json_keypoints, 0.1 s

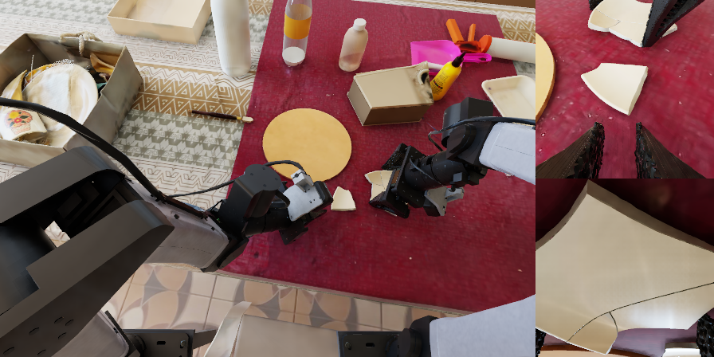R 314 -245 17, 22 34 -91, -90 44 -5, 93. L 257 -102 28, 31 -83 -46, -94 -35 1, 22. Camera 54 3 551, 46 -1 -89, 1 -100 1
{"right": {"points": [286.9, -285.3, 126.6, 364.1, -269.6, 19.9, 263.2, -219.8, 13.8]}, "left": {"points": [219.7, -2.0, 82.6, 237.1, -109.4, 27.9, 276.3, -94.7, 27.3]}}

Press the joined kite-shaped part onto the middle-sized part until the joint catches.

{"right": {"points": [286.9, -285.4, 126.6, 364.2, -269.8, 19.9, 263.0, -219.7, 13.8]}, "left": {"points": [219.6, -2.0, 82.6, 237.4, -109.2, 27.7, 275.8, -94.7, 27.3]}}
